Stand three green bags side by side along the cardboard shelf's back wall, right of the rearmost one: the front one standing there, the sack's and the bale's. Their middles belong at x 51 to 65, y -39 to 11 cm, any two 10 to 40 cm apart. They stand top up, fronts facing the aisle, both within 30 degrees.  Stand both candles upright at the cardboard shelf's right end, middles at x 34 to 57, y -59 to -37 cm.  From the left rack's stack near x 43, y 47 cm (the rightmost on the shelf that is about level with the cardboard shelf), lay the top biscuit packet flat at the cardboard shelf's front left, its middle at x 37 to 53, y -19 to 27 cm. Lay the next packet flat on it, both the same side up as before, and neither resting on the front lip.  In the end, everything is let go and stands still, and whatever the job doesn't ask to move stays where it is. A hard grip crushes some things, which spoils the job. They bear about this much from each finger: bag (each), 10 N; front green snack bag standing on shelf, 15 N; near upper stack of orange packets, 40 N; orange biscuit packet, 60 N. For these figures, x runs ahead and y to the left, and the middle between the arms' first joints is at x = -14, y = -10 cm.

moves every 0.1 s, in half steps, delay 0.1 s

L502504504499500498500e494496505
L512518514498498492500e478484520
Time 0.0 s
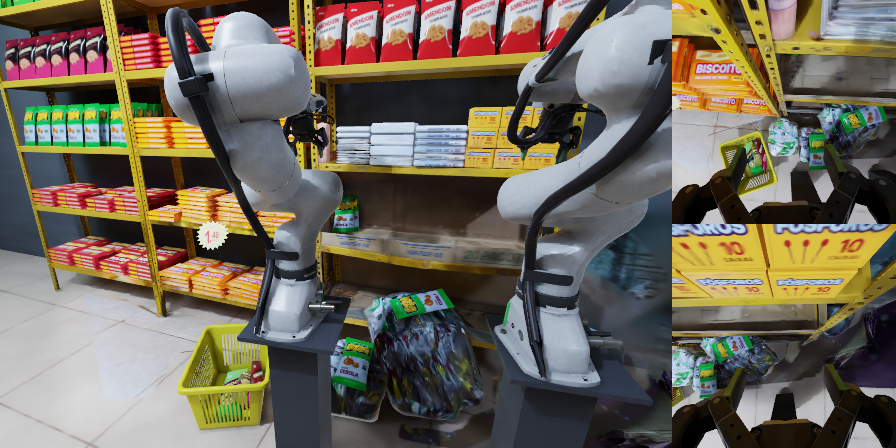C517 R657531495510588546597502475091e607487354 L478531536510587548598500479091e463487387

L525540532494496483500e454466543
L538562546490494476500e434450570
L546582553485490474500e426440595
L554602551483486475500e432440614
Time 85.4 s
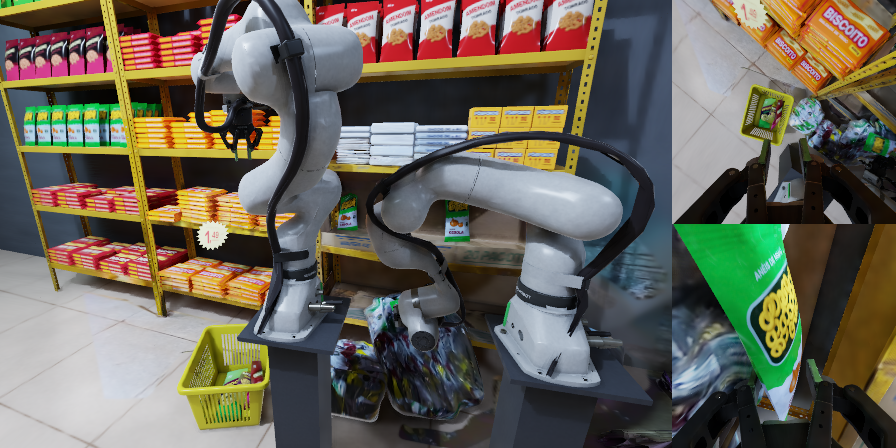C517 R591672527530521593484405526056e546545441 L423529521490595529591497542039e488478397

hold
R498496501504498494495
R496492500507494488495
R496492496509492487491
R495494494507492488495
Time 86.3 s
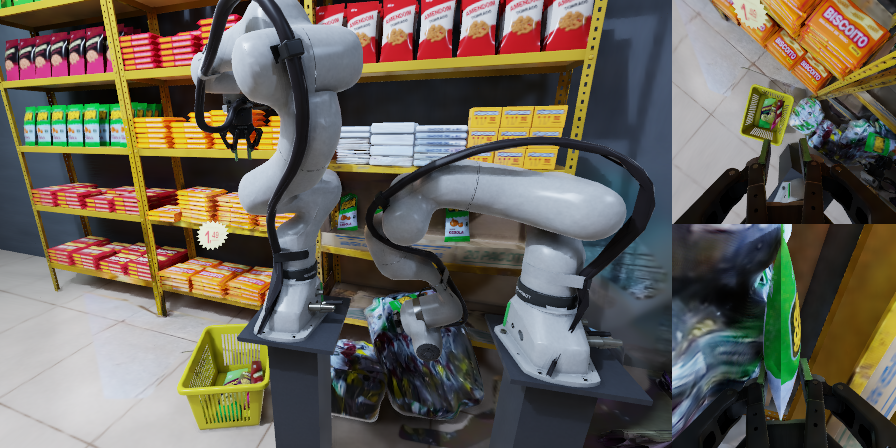C517 R589670526523509597469406516040e545550436 L423529521490595529591497542039e488478397

Re503494510
Re503494510
hold
hold
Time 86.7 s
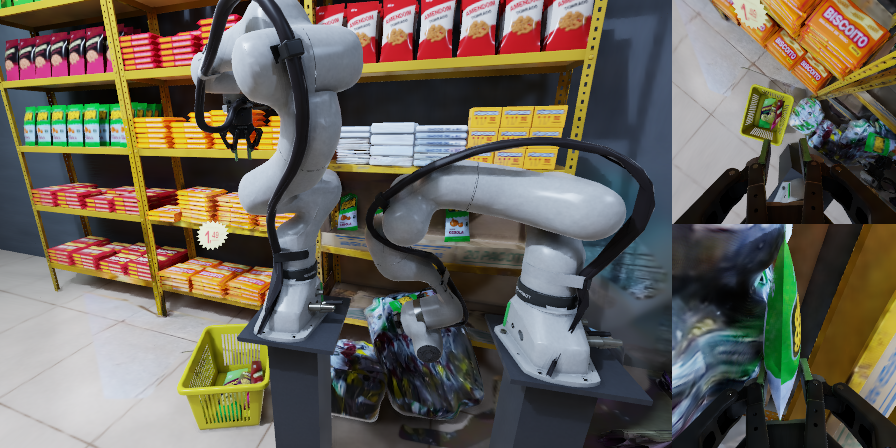C517 R590670526523508597468407516040e545551436 L423529521490595529591497542039e488478397

hold
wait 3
R502500499499500507500
R503498501498500514500
R503502501498500510493
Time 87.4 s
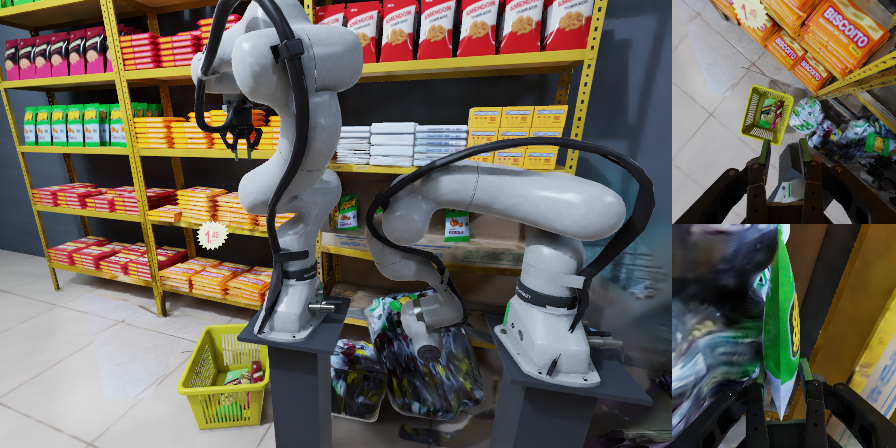C517 R589670526523510597473405516040e545550437 L423529521490595529591497542039e488478397

R503504501499502503493
R502506499500502500495
hold
hold
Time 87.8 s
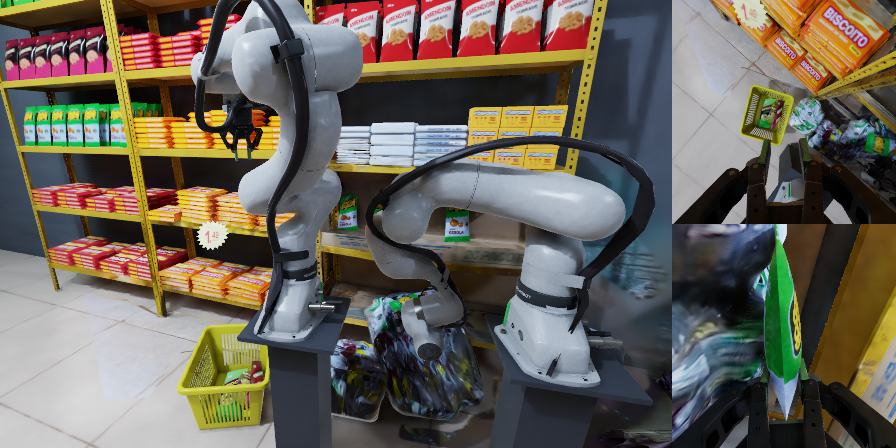C517 R590670526523511597474405517033e546549437 L423529521490595529591497542039e488478397

Re504498512
Re504498512
hold
hold
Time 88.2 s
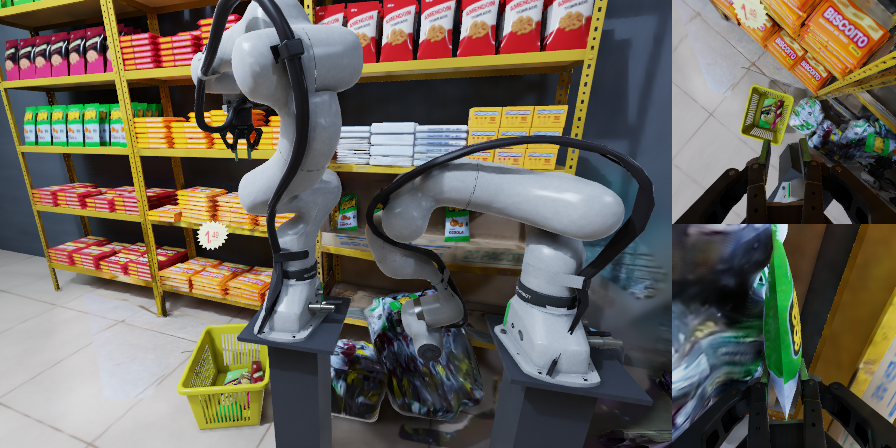C517 R590670526524510597474405516033e546549438 L423529521490595529591497542039e488478397

hold
hold
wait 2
R500498500500500500505
R500498500500500500505
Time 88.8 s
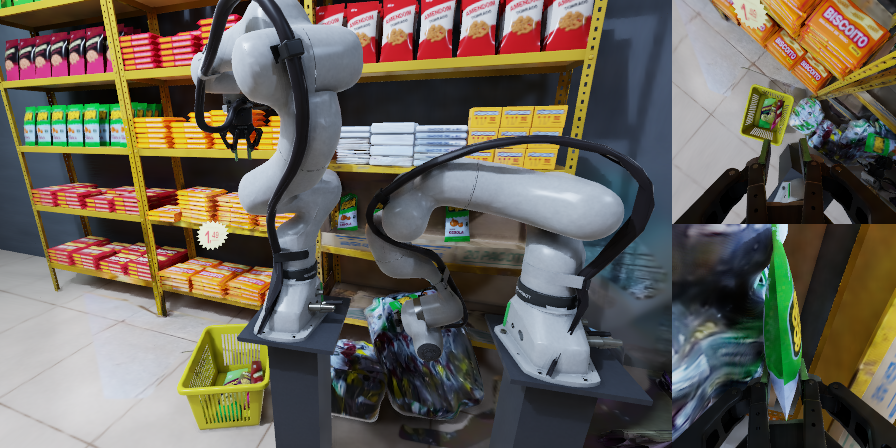C517 R590670526523510597474405517034e546549438 L423529521490595529591497542039e488478397

R501498502500500500496
R503500501500500500494
hold
hold
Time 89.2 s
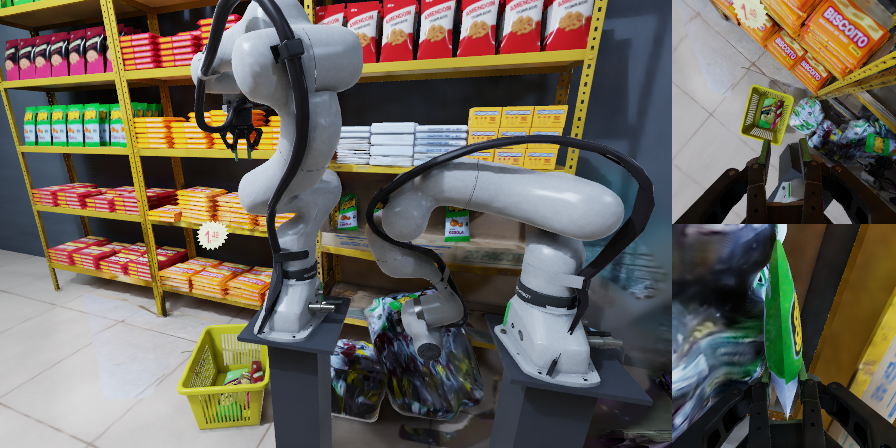C517 R590670526523510597474405517032e546549439 L423529521490595529591497542039e488478397

hold
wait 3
R500500500500500500505
R500500500500500500505
R500500500500500500496
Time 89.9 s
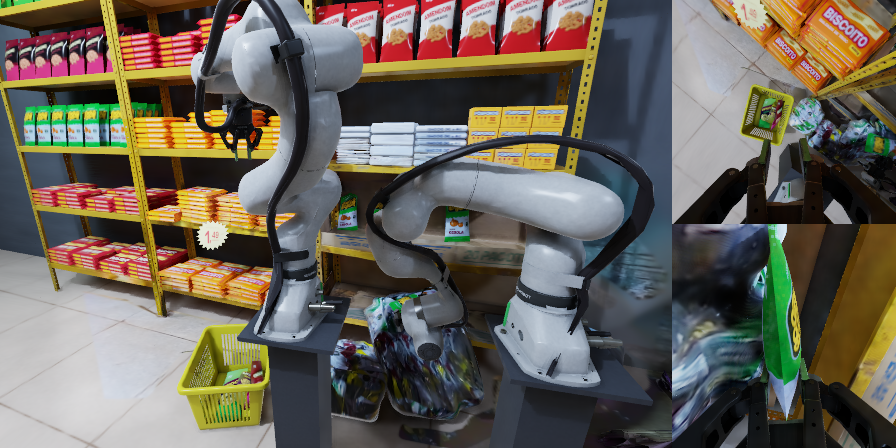C517 R590670526523510597474405517038e546549439 L423529521490595529591497542039e488478397

R500500500500500500494
hold
hold
hold
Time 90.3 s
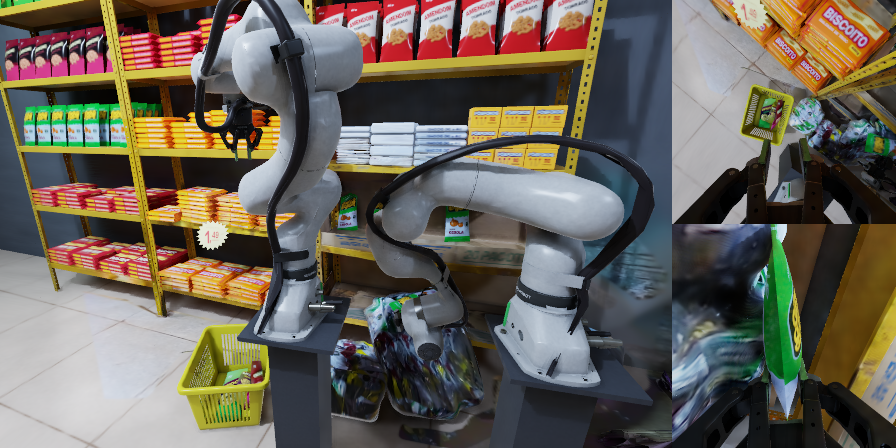C517 R590670526523510597474405517032e546549439 L423529521490595529591497542039e488478397

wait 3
R500500500500500500505
R500498500500500500505
R500500500500500500496
R500500500500500500494
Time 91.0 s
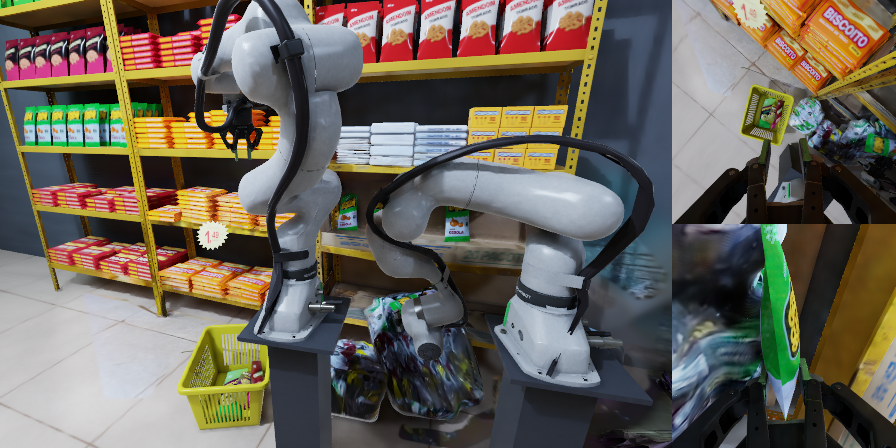C517 R590670526523510597474405517036e546549439 L423529521490595529591497542039e488478397

hold
hold
hold
hold
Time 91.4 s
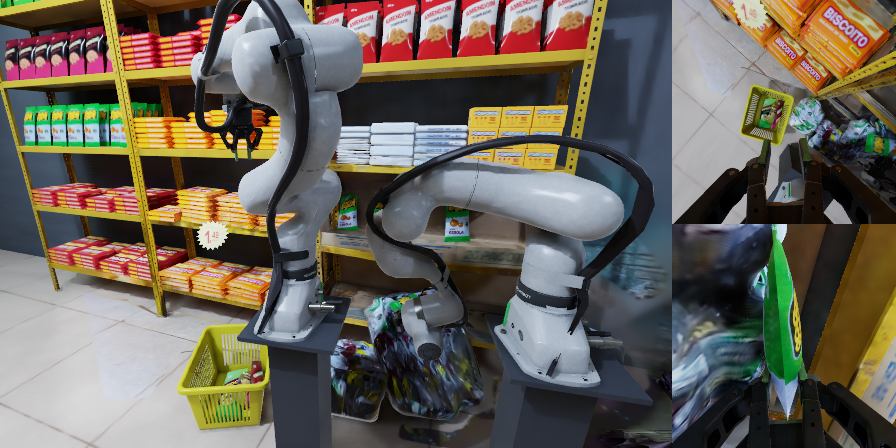C517 R590670526523510597474405517031e546549439 L423529521490595529591497542039e488478397

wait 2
R500498500500500500505
R500498500500500500505
R500498500500500500496
R497500499500500500494
hold
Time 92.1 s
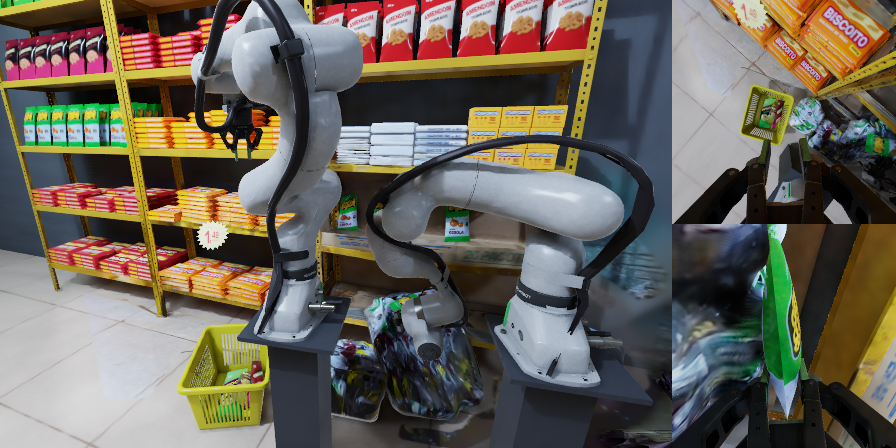C517 R590670526523510597474405517029e546549439 L423529521490595529591497542039e488478397

R497500499
R500500500
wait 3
R500498500500500500505
R500498500500500500505
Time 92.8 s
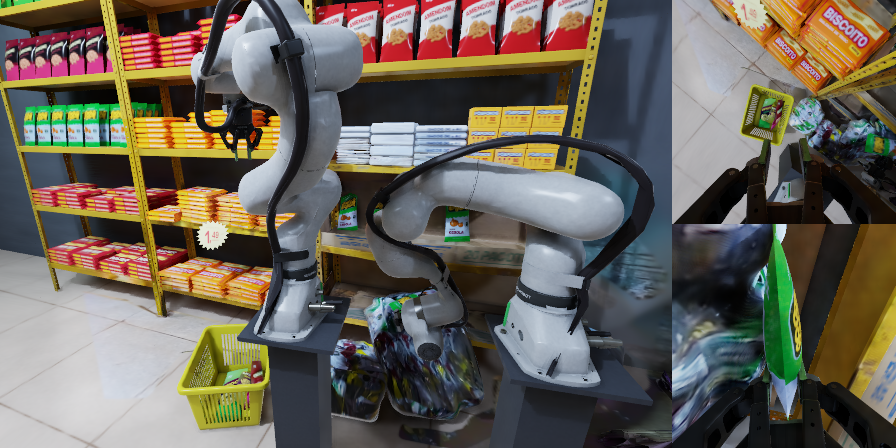C517 R590670526523510597474405517031e546549439 L423529521490595529591497542039e488478397

R500500500500500500496
R500500500500500500494
hold
hold
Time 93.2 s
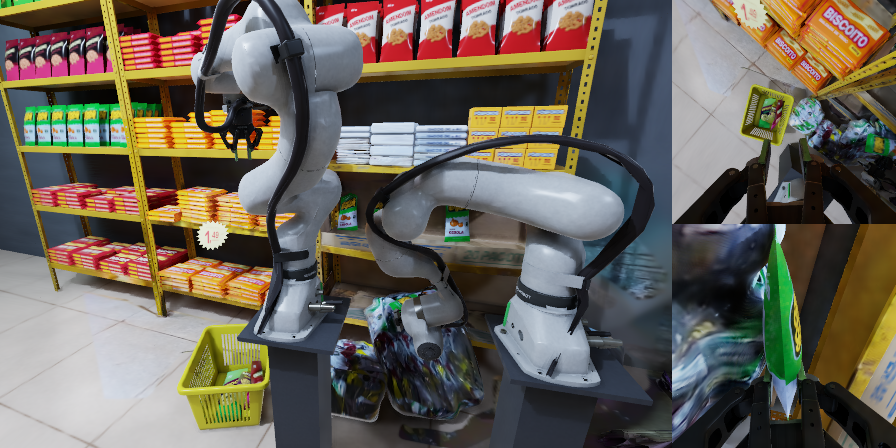C517 R590669526523510597474405517030e546549439 L423529521490595529591497542039e488478397

hold
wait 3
R500500500500500500505
R500500500500500500505
R500500500500500500496
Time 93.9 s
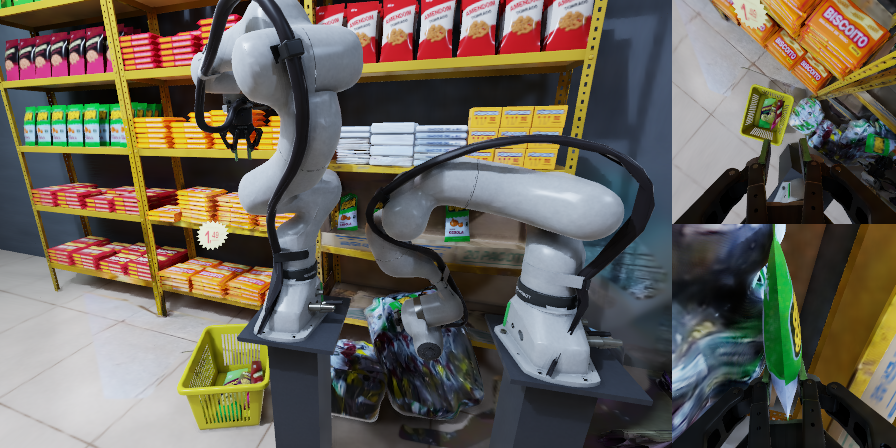C517 R590669526523510597474405517035e546549439 L423529521490595529591497542039e488478397

R500500500500500500494
hold
hold
hold
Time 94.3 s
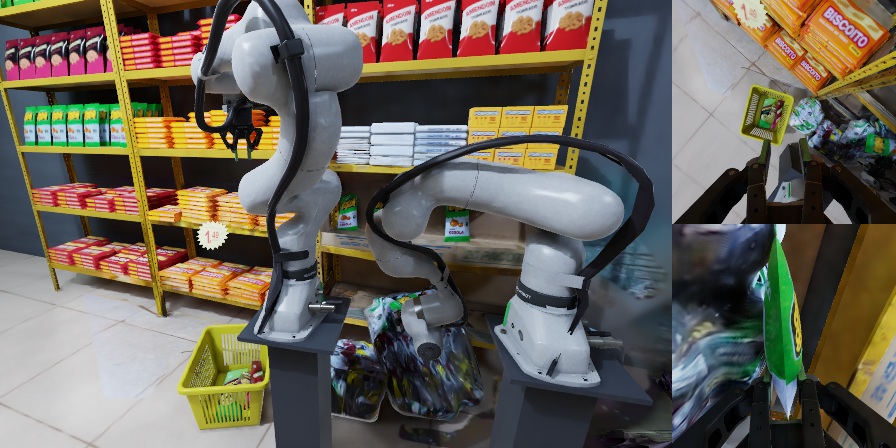C517 R590669526523510597474405517029e546548438 L423529521490595529591497542039e488478397

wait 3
R497486486
R494474470
R491458451500502500500
R493454445500506500500
R497446430500512500500
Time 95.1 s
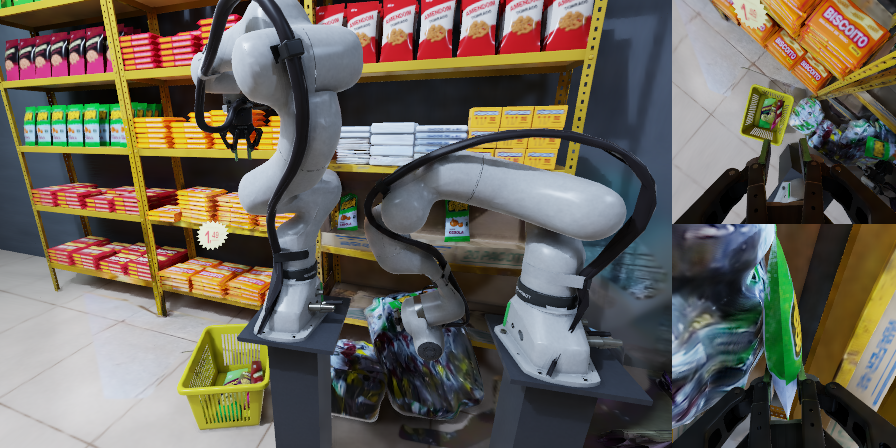C517 R589664519524511596474405517029e545542435 L423529521490595529591497542039e488478397

R498440419502518499500
R495436409502520499500
R496438411502520499500
R502462450500512500500
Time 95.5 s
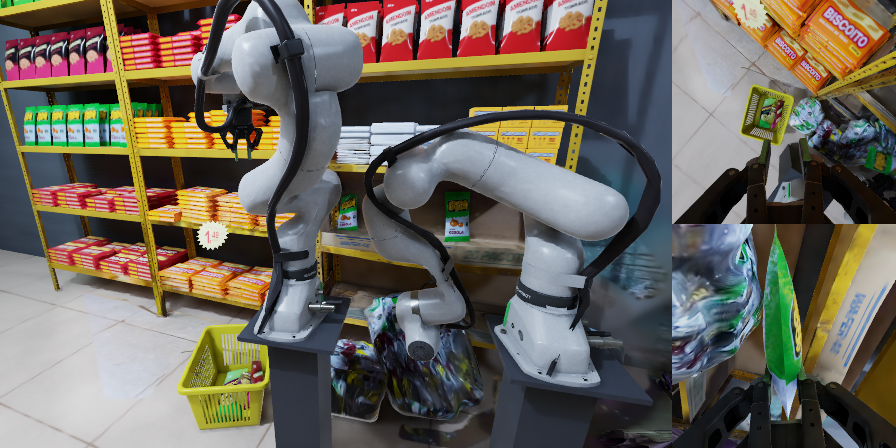C517 R588653502536511593477405520029e544529430 L423529521490595529591497542039e488478397

R503486487
R506504508
R502504504
hold
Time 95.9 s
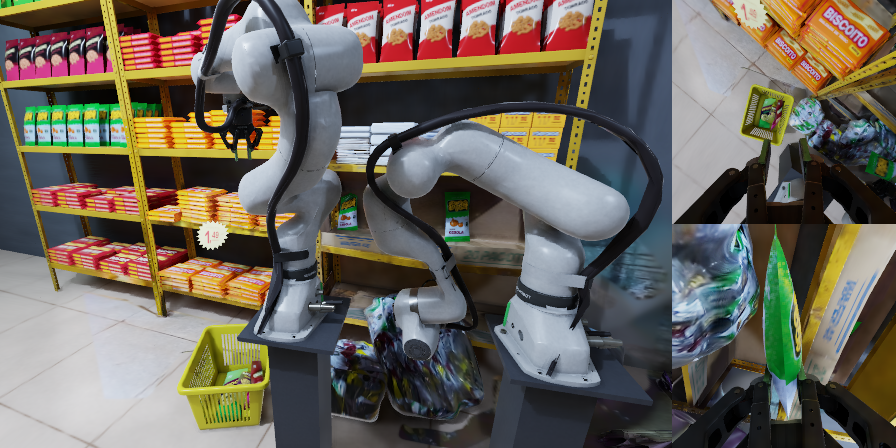C517 R588649498540511591478405521029e545524428 L423529521490595529591497542039e488478397

hold
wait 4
R504494503504502500500e498502496
R518472509513508503500e497502486
R534444514526516507500e495502467
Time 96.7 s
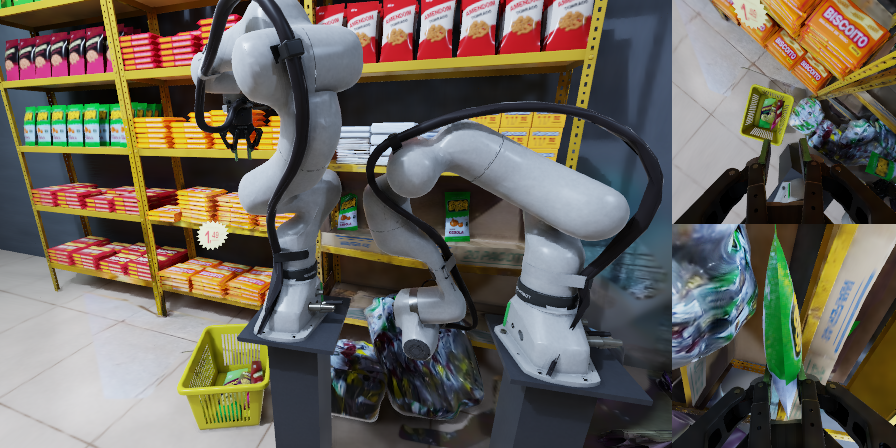C517 R589648499541508591478404519029e545524427 L423529521490595529591497542039e488478397

R542418517539520512500e491500446
R545400509550522515500e490502431
R545392500555524522500e494500425
R540390491558524527500e497500421
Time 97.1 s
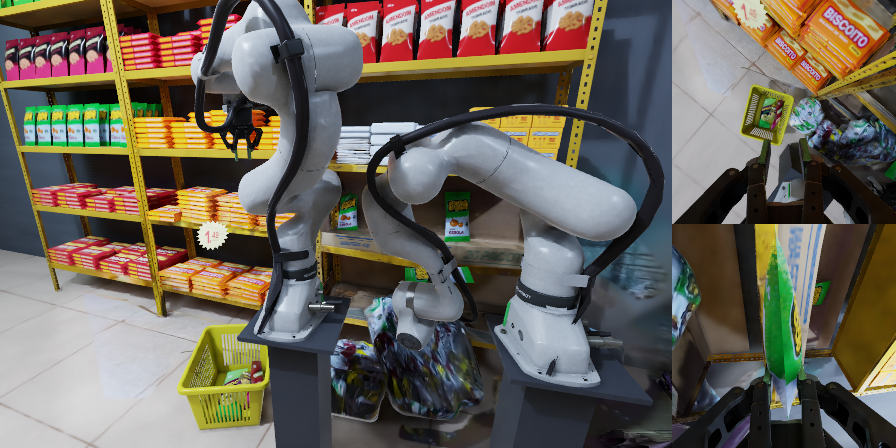C517 R599626502557483580492401485029e544523416 L423529521490595529591497542039e488478397

R533394481559524529500e501496421
R526406471557522530500e505498424
R520426468553518530500e506498432
R514446469545514527500e508500440
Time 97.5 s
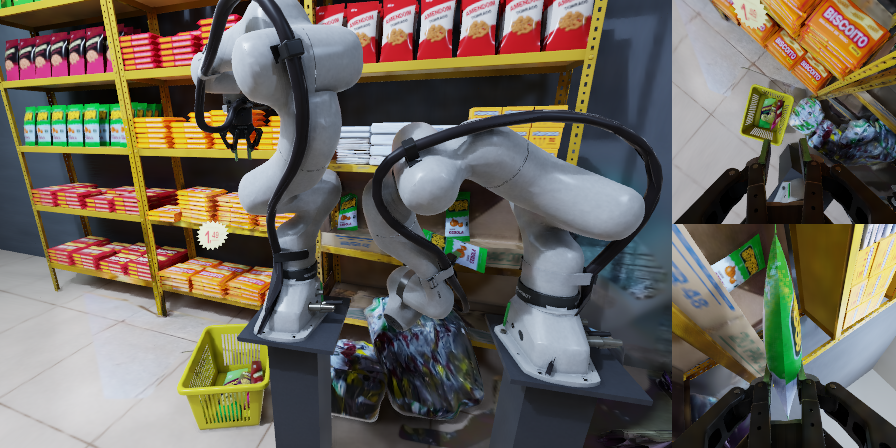C517 R605606497574468559507417445029e544522403 L423529521490595529591497542039e488478397

R507464474533510522500e508500454
R502480486518506513500e505502471
R500494496507502505500e503502487
hold
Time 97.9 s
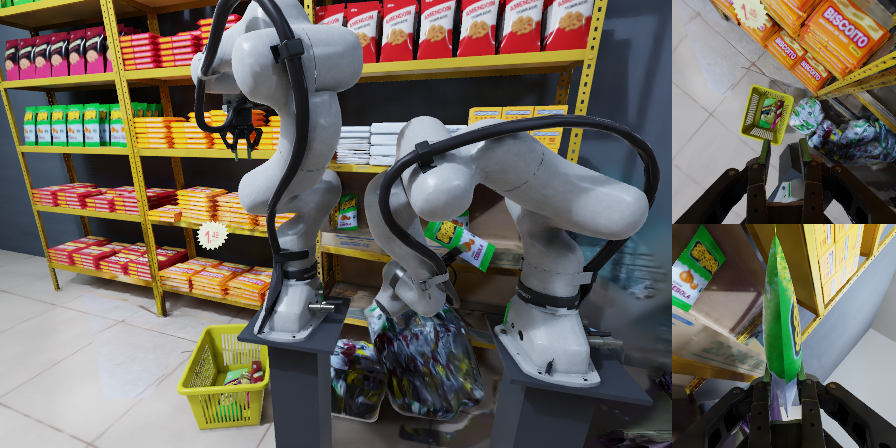C517 R606601494580467550512427433029e546521396 L423529521490595529591497542039e488478397

hold
hold
hold
hold
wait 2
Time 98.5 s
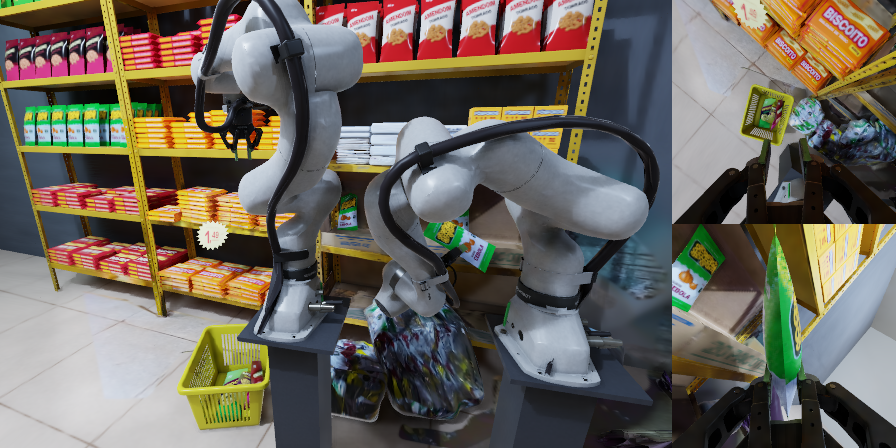C517 R606601494581467549512428432029e546519396 L423529521490595529591497542039e488478397

hold
R469470518494498496500
R436442538485496492500
R421422553483494493500
R435428557486494494500
R446438571488490493500
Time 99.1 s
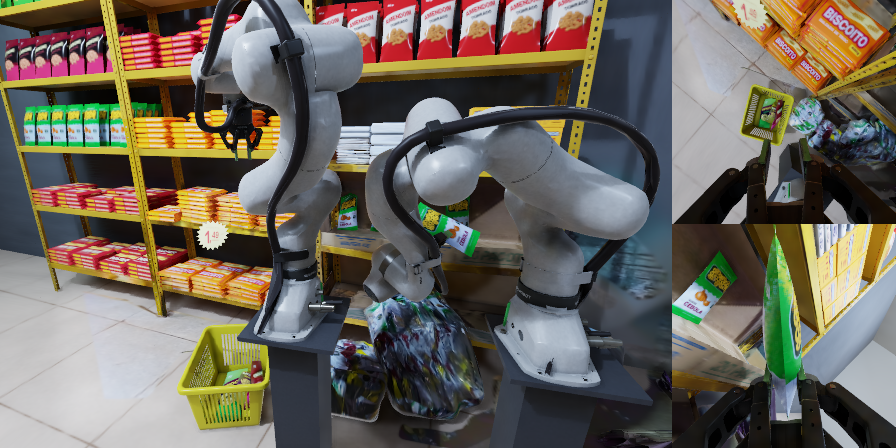C517 R593588503577469556511420441029e549512397 L423529521490595529591497542039e488478397

R447442578490488494500
R462456572492488497500
R477468565495490498500
R482476563496490497500
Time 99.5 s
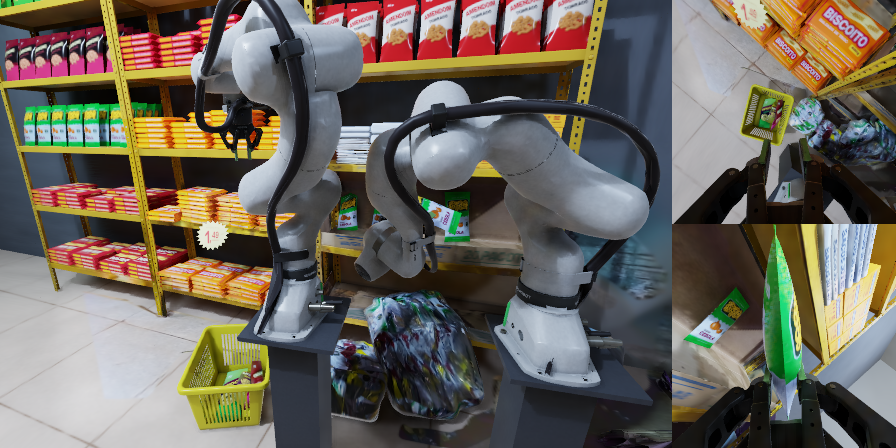C517 R584579517572470563513417446029e550507399 L423529521490595529591497542039e488478397

R487484542496494497500
R488488544497494499500
R487488555500492500500
R485482574501490502500
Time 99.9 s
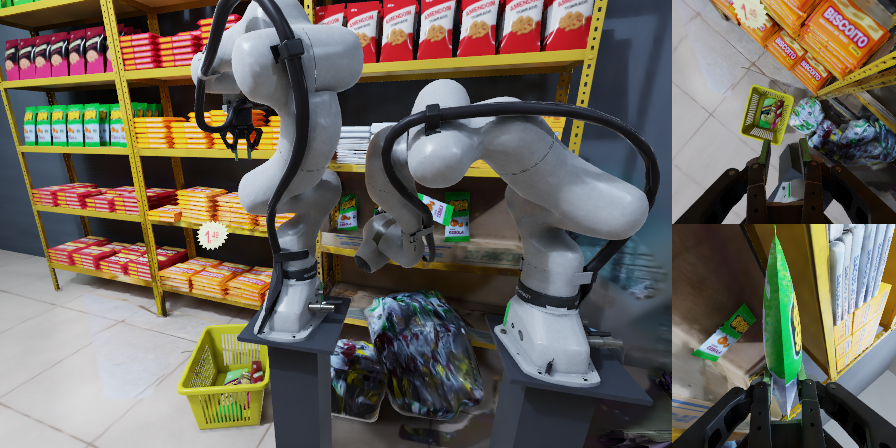C517 R581575528567470568516416448029e550507403 L423529521490595529591497542039e488478397

R494490550499494503500
R494492546501492502500
R491492554504490503500
R493492575502490504500
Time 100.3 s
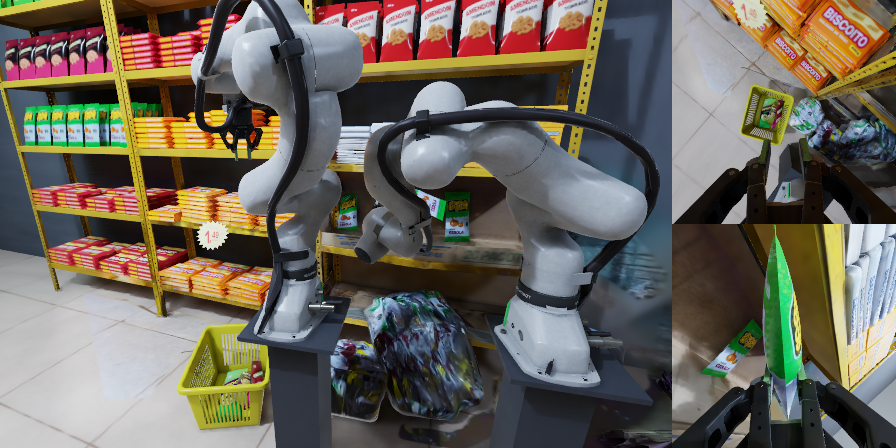C517 R579573540564471571520417448029e549508408 L423529521490595529591497542039e488478397

R499496552
R496496546502494504500
R493498553505492506500
R495500576506492508500
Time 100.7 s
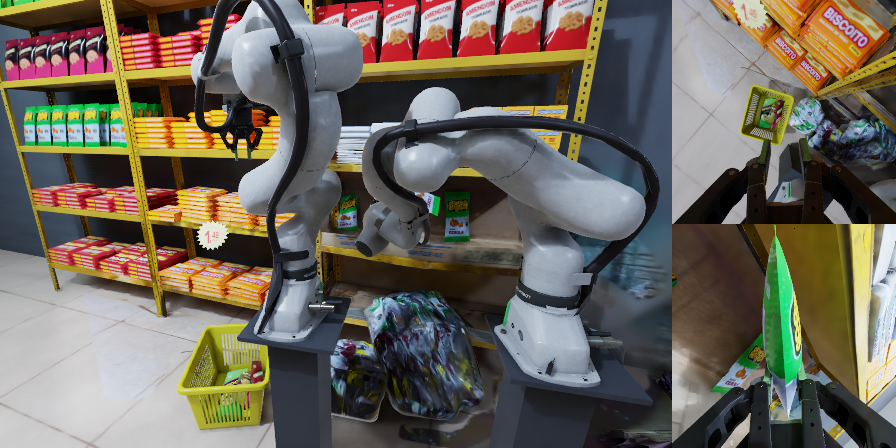C517 R578572551561472574526419447029e547511414 L423529521490595529591497542039e488478397

R503502555503496505500
R497504548504496507500
R492504551507494510500
R496508573508494512500
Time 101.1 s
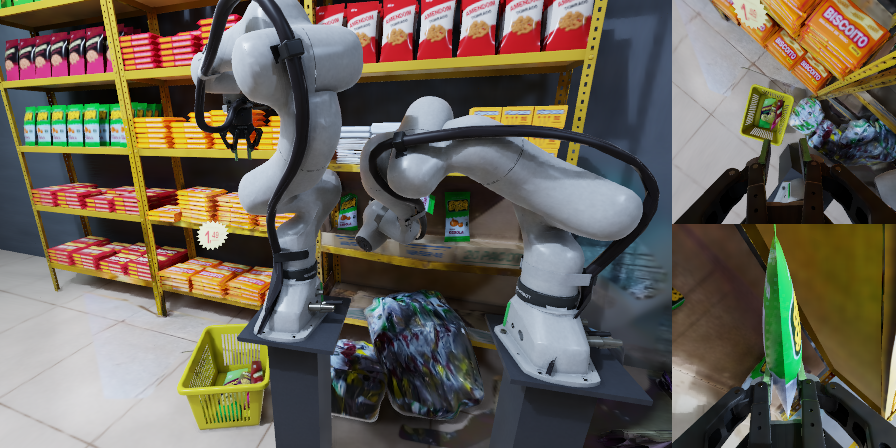C517 R577573563561473575533423445029e546515421 L423529521490595529591497542039e488478397

R504508554504496507500
R499510547505498511500
R492512551511498517500
R498520572510500520500
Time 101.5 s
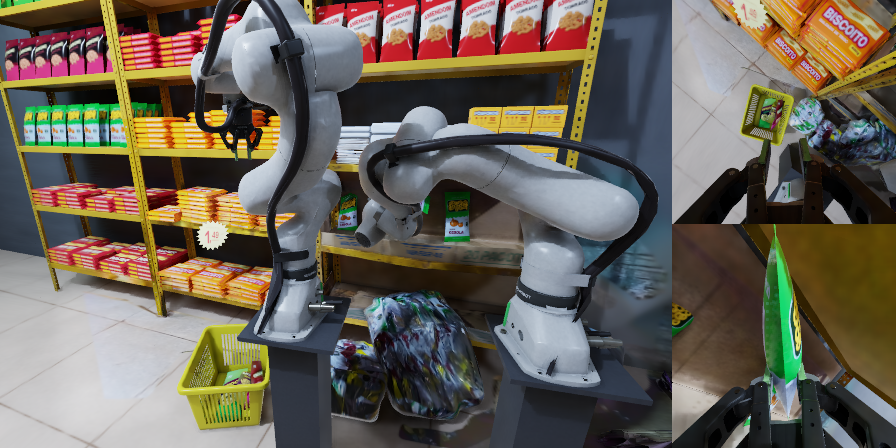C517 R577575573561474575540429443029e546519428 L423529521490595529591497542039e488478397

R505516551505500511500
R498518541505502515500
R490524543510504524500
R496522546508506521500
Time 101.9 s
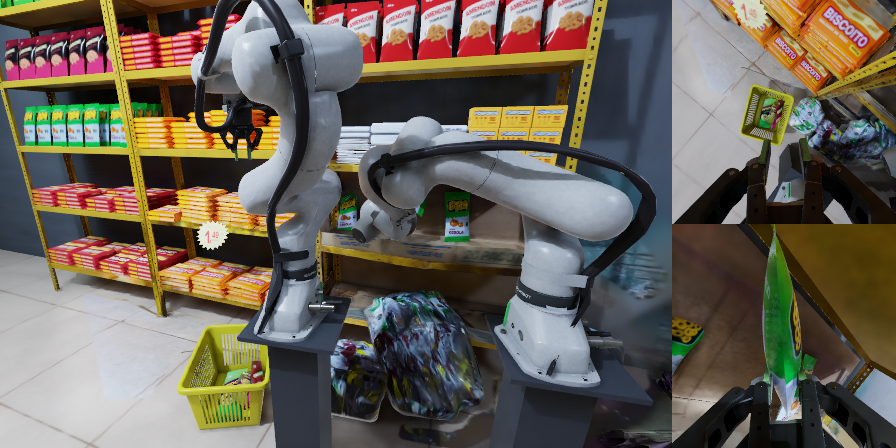C517 R577579583565479573549438439029e548524438 L423529521490595529591497542039e488478397

R506522544508510521500
R500526531510512529500
R494530528511516530500
R504534527510518529500
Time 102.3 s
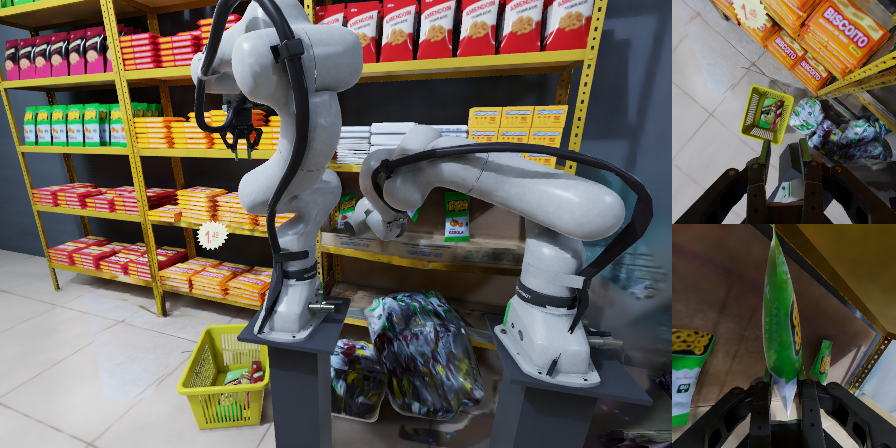C517 R577585592575489566555455430029e552529449 L423529521490595529591497542039e488478397

R511534517508520530500
R510530511508522530500
R518526505509524527500
R524528504509524527500
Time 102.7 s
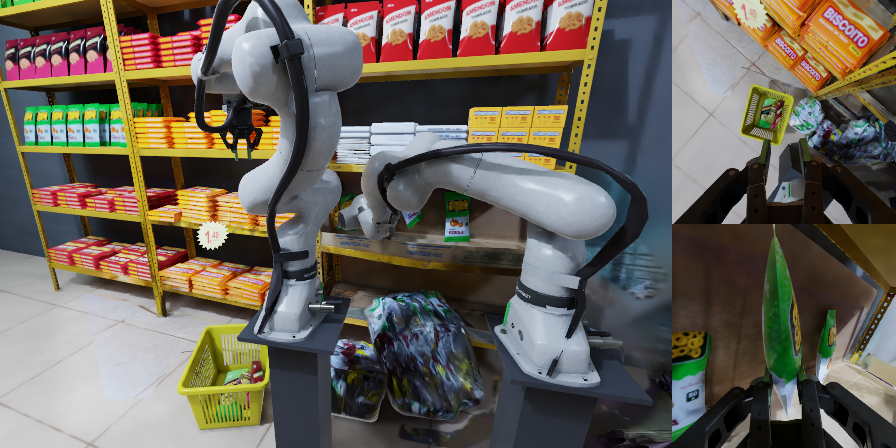C517 R580591595584501555552470420029e556532458 L423529521490595529591497542039e488478397

R530524498508526525500
R530518494506528526500
R534518488505528524500
R536518482504528522500
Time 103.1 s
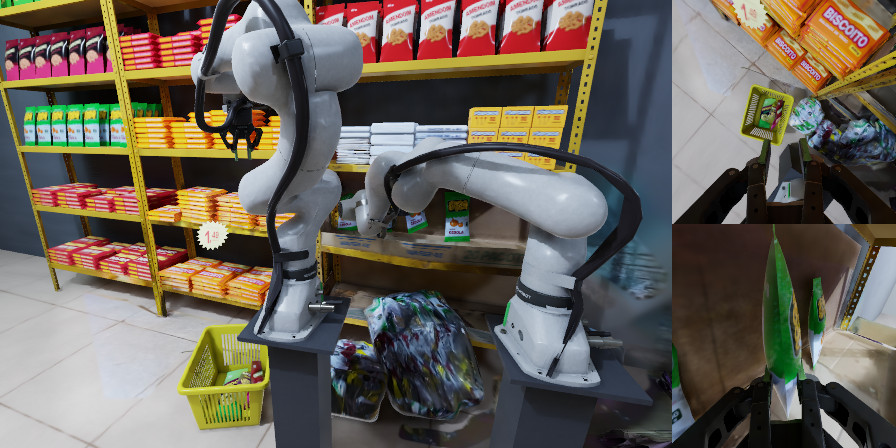C517 R588597593592518535538485409029e562535466 L423529521490595529591497542039e488478397

R538516477505530520500
R537514475504530522500
R538510513502516513500
R537504548
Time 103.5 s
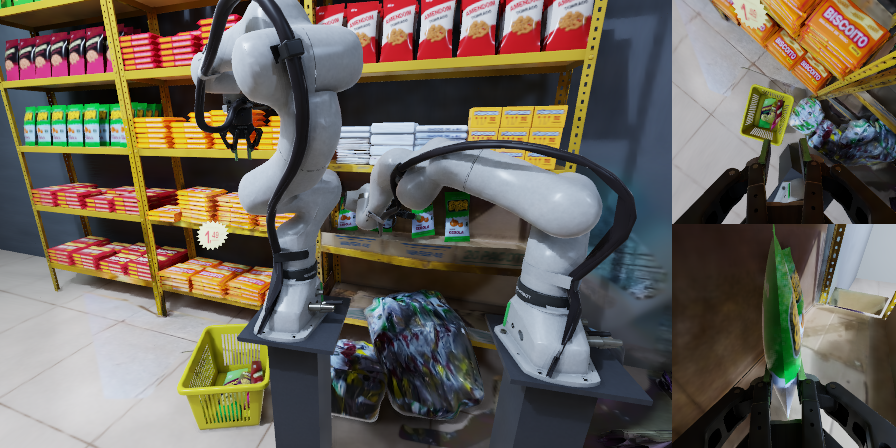C517 R595601590594529520523492403029e567536471 L423529521490595529591497542039e488478397

R522504545
R516508532
R509508527
R510514524
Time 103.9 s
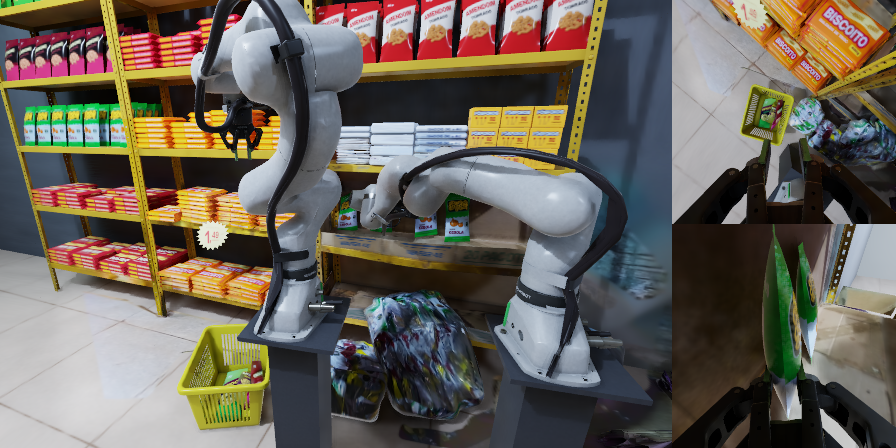C517 R600603597594529519523492403029e574543477 L423529521490595529591497542039e488478397

R511520517
R500508504500502500505
R495496498500502500505
R498496501500500500508
